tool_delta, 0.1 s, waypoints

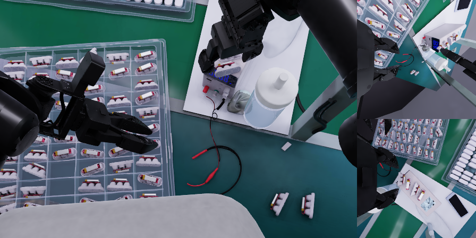R 108 709 357, 1 100 7, 95 -3 32, 74. L -61 743 198, 79 60 -8, 33 -54 -77, 41. Camera 891, 0 95 31, 100 0 0

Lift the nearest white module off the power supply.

R495504518498500500501 L500501500501500500501
